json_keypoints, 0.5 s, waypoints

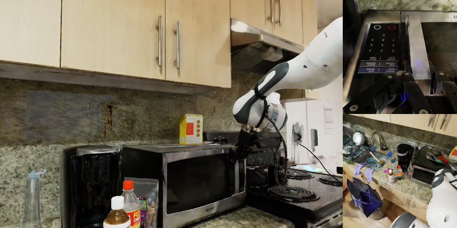R 537 -450 218, 45 -22 -87, 43 90 0, 25. Camera 316 530 390, 47 -88 5, -88 -47 -1
{"arm": {"points": [482.9, -424.0, 321.7, 527.5, -470.4, 217.9, 546.8, -429.7, 217.8]}}

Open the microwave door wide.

{"arm": {"points": [476.9, -419.9, 321.9, 526.3, -455.1, 217.8, 535.2, -436.8, 217.9]}}
